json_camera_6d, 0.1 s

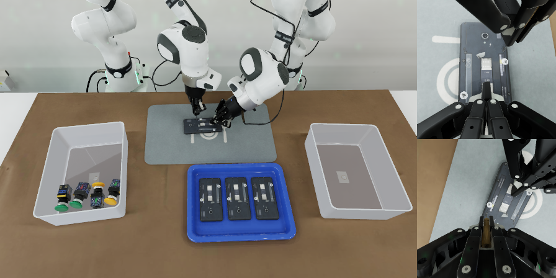R -49 -108 1053, -2 57 82, 44 74 -50, 11. L 19 -68 1067, -64 41 65, -6 -87 49, 0. Camera 853, 2 -58 -81
{"right": {"position": [-0.049, -0.108, 1.053], "rotation": [0.899, -0.350, 0.263, 0.438, 0.745, -0.504], "gripper": 0.011}, "left": {"position": [0.019, -0.068, 1.067], "rotation": [-0.768, -0.273, -0.579, -0.061, -0.869, 0.490], "gripper": 0.000}}

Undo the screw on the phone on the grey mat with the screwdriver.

{"right": {"position": [-0.049, -0.108, 1.053], "rotation": [0.999, 0.045, -0.008, -0.041, 0.822, -0.569], "gripper": 0.000}, "left": {"position": [0.019, -0.068, 1.068], "rotation": [-0.768, -0.273, -0.579, -0.061, -0.869, 0.490], "gripper": 0.000}}
